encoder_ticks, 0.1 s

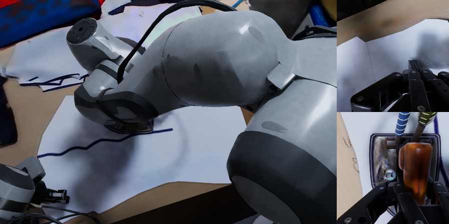R joints 30 24 0 -115 -7 132 -33, 508 19 98, -5 -13 -99, -93 37 0, 32. L joints -24 11 35 -157 -42 145 71, 306 290 15, -16 -32 -93, 30 88 -36, 0. Camera 135 23 857, 37 -13 -92, -34 -94 0
2384,2318,2045,738,1964,3548,1678,32,1780,2176,2443,260,1570,3698,2857,0

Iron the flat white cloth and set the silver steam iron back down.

2384,2305,2052,743,1967,3534,1667,0,1777,2186,2438,261,1568,3705,2854,0
